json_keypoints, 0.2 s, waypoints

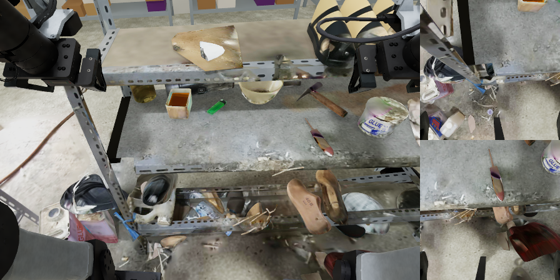R 279 -275 304, 47 0 -88, 1 -100 0, 98. L 270 276 308, 47 0 -88, 1 -100 0, 98. Camera -90 1 558, 67 6 -74, 5 -100 -3
{"right": {"points": [222.9, -275.3, 410.5, 278.1, -215.7, 304.2, 279.6, -333.9, 304.4]}, "left": {"points": [213.8, 275.9, 413.4, 270.9, 217.1, 307.7, 269.8, 335.3, 307.5]}}

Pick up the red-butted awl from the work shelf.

{"right": {"points": [224.8, -276.8, 401.0, 281.8, -236.6, 295.8, 283.4, -314.7, 295.9]}}
